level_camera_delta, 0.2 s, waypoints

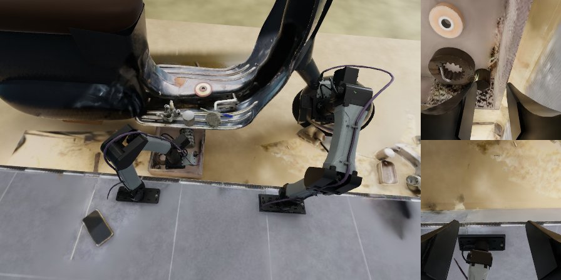R 408 635 441, 4 89 45, 100 -1 -7, 87. L -205 1000 398, 4 100 5, 2 5 -100, 38. Camera 866, 1 87 49, 100 -1 0

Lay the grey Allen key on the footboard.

R500500500 L501464533511472483495
